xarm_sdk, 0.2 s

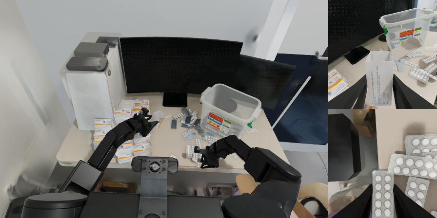R 454 -214 14, 2 42 -91, 100 -7 -1, 33. L 552 45 230, 68 -68 -26, -73 -67 -16, 39. Camera -124 -22 945, 73 2 -69, 4 -100 1
right.set_servo_cartesian([453.9, -213.9, 13.9, -179.1, -24.8, 85.4])
right.set_gripper_position(278)
left.set_servo_cartesian([552.3, 44.6, 230.4, -148.7, -72.1, -77.4])
left.set_gripper_position(331)

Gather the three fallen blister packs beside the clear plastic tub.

right.set_servo_cartesian([453.3, -236.6, 34.5, -179.8, -24.6, 84.9])
right.set_gripper_position(238)
left.set_servo_cartesian([552.3, 44.6, 230.1, -148.9, -72.0, -77.3])
left.set_gripper_position(312)
